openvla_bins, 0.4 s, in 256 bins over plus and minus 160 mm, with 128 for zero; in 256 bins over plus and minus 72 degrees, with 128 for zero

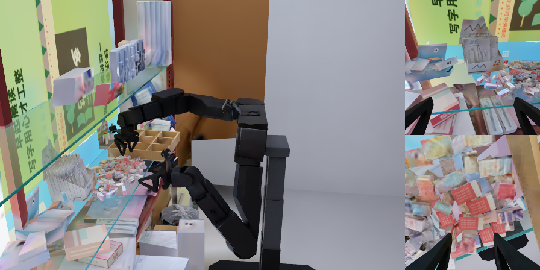R -350 77 1904, -8 92 39, 58 -28 77, 51. L -207 150 1527, -97 0 26, 24 -33 91, 99. Base. Camera 806, 0 -94 -34

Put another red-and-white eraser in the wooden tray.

130 132 126 128 130 128 132 128 128 128 128 128 128 253 128 128 128
